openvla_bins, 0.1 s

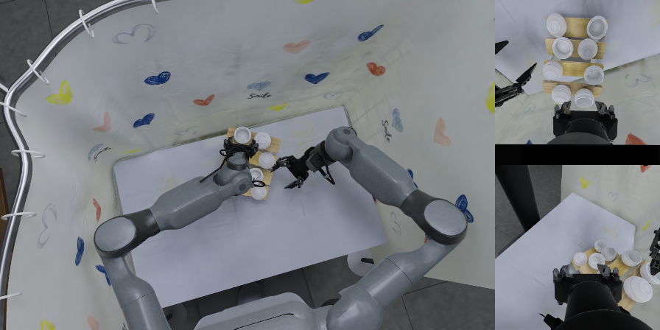R 111 50 1402, -54 38 75, -66 -74 -10, 75. L -17 -90 1381, 8 -42 90, -99 -13 3, 69. Camera 1587, 0 -19 -98

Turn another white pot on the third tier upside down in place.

128 128 128 128 128 128 217 128 128 128 128 128 128 196
